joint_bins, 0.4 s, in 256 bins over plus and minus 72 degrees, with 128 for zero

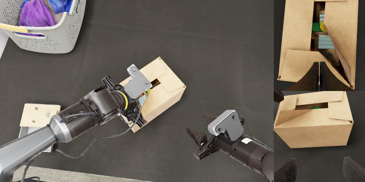R joints 8 63 -35 53 39 -68, 257 -164 206, 50 58 -64, 68 -72 -13, 59. L joints -44 97 -76 11 49 -5, 315 31 189, 40 -20 -90, -68 -72 -14, 0. Camera 85 -12 854, 36 4 -93, 12 -99 0

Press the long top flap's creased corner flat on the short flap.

127 128 127 129 129 128 151 112 135 120 141 133 107 0
